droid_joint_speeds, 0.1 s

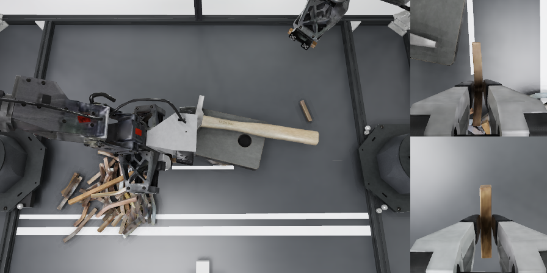R joints -51 2 21 0 61 -12, 279 -226 136, 8 12 -99, 80 -61 -1, 10. L joints 0 0 25 -2 45 3, -5 65 135, -2 -33 -94, -100 3 1, 8. Camera -131 -13 704, 29 1 -96, 0 -100 -1

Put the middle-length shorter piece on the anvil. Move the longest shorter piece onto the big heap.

[0.00, -0.01, 0.00, 0.00, 0.00, 0.00, 1.00, -0.22, -0.32, 0.51, 0.26, -0.18, -0.71, 1.00]
